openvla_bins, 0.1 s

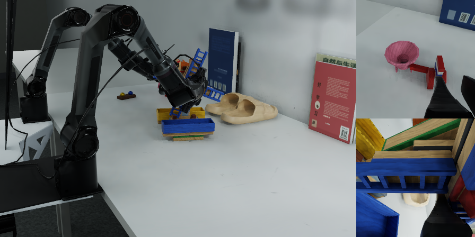R 65 -92 1245, 29 -14 95, 39 -89 -25, 31. L -62 -167 1721, 53 25 81, 79 21 -58, 27. Camera 451, 1 -95 -30

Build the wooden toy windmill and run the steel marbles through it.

128 128 128 128 128 128 0 129 129 129 128 128 128 67
